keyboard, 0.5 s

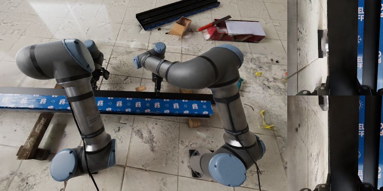R 90 683 297, -4 2 -100, 1 -100 -2, 36. L -339 675 309, -3 2 -100, 2 -100 -2, 36. Camera 774, 0 91 41, 100 0 0

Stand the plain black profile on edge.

R> d1 r22 w20 i12 x36 L> d1 r24 w20 i13 x36
